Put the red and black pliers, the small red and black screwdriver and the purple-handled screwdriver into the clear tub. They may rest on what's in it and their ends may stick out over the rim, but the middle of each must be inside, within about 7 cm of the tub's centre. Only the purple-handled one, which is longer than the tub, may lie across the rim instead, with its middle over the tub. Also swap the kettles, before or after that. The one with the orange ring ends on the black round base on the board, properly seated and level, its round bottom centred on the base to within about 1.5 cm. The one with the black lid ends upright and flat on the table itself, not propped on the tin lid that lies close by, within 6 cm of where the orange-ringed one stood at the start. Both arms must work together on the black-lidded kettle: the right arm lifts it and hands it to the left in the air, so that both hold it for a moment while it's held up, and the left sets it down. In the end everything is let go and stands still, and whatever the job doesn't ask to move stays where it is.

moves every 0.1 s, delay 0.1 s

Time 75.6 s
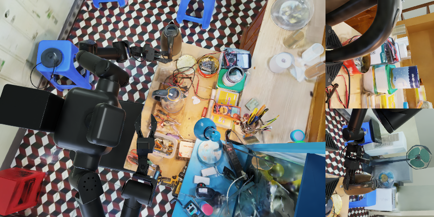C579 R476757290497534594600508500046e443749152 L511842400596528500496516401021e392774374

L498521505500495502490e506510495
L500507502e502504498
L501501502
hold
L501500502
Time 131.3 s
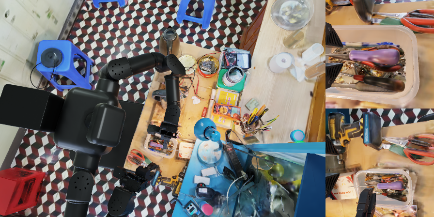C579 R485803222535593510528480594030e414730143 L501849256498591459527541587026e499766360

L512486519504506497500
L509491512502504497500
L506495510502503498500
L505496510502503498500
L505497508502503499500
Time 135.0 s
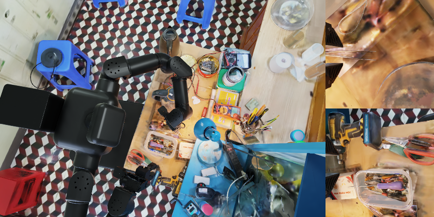C579 R485803222535593510528480594030e414730143 L516859287510599495580495559026e506758353

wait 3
L500503500
L500505499500501500500
L500506500
L499506500
L500506501
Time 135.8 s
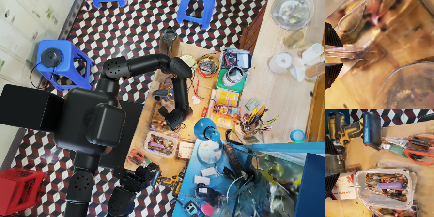C579 R485803222535593510528480594030e414730143 L516861287510599495581495558026e506758352

L499505500
L499505500500501500500
L499505500
L500505500
L500505500
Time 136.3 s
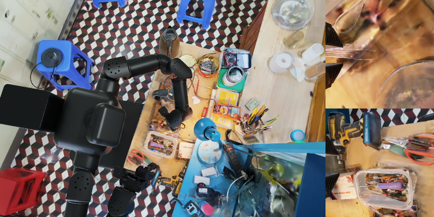C579 R485803222535593510528480594030e414730143 L517863287510599494582495558026e506759351

L499505500
L499505501
L499505500500501500500
L500504500
L499504500
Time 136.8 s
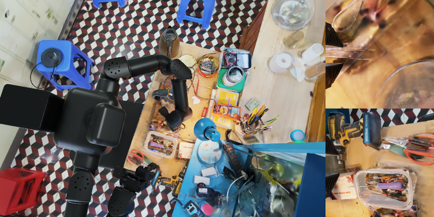C579 R485803222535593510528480594030e414730143 L517865287510599494582495557026e506760351

L499505500
L499503500
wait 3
L500502500
L500503500
L499502500
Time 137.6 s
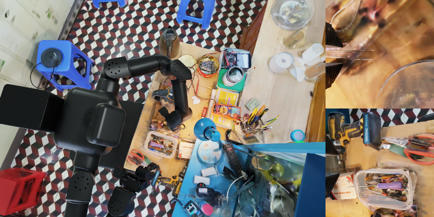C579 R485803222535593510528480594030e414730143 L517866287510599494582495557026e506760350

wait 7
L500502500500500500495
L500502500500500500495
L500502500500500500492
L500502501500500499492
L501502501500500499492
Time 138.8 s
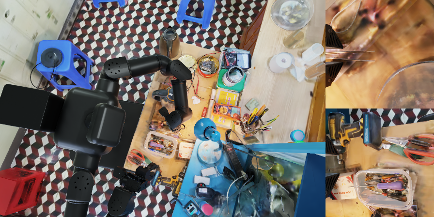C579 R485803222535593510528480594030e414730143 L516866286509599494582496556020e506760350

L501502502501499499492
L503501500501499499493
L503501498501499500494
L504501496500498500495
L504500496500498499495
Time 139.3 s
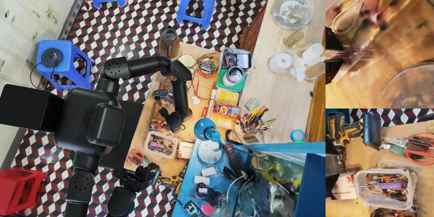C579 R485803222535593510528480594030e414730143 L517866285510599495582495558015e506760349

L502500496500498499506
L501501496
L501501495500498500500
L501501495
L501501496500498500500
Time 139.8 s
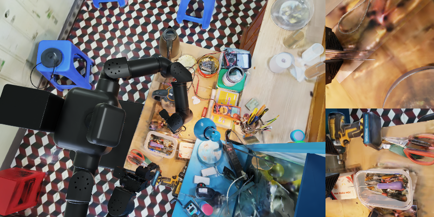C579 R485803222535593510528480594030e414730143 L518866283510599495580495560015e506761347

L501501497
L501501496500498500500
L501501496
L501501496499498500500
L501501496
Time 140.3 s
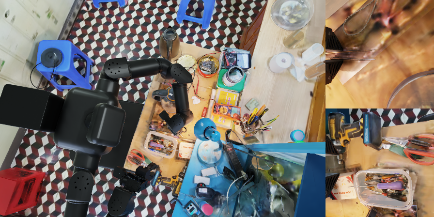C579 R485803222535593510528480594030e414730143 L518866282510599495578495562015e507761346

L501501496500498500500
L500501497
L500501498
hold
hold
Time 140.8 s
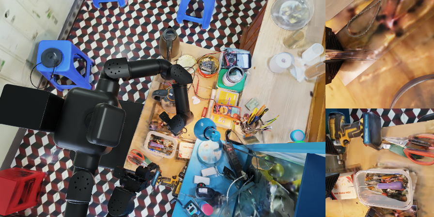C579 R485803222535593510528480594030e414730143 L519866281511599495577495563015e507761345

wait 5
L499501500500499500516
L499501500500499500516
L499501500500500500512
L499500500500500500505
L498492500
